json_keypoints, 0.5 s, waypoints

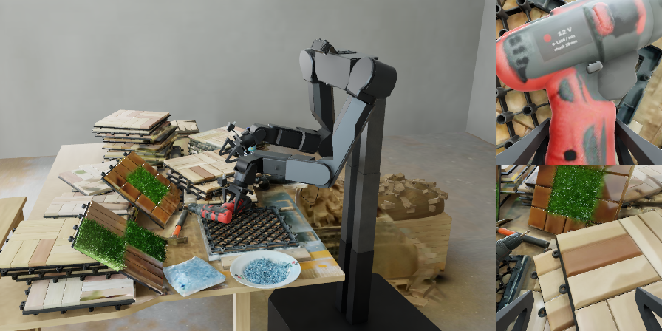R 396 -217 190, 84 -3 -54, -4 -100 -1, 99. L 441 1 62, 43 14 -89, 34 -94 1, 57. Camera 984 1687 878, -32 -88 -34, -94 34 0
{"right": {"points": [294.4, -213.7, 254.2, 398.1, -157.2, 190.7, 393.2, -276.5, 189.0]}, "left": {"points": [389.8, -16.3, 169.1, 454.3, -35.5, 62.5, 428.3, 37.3, 61.7]}}

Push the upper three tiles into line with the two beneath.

{"right": {"points": [247.3, -195.1, 273.5, 338.4, -144.5, 189.2, 323.6, -262.9, 186.6]}, "left": {"points": [390.6, -18.5, 169.2, 447.8, -18.8, 62.1, 436.3, 15.6, 62.0]}}
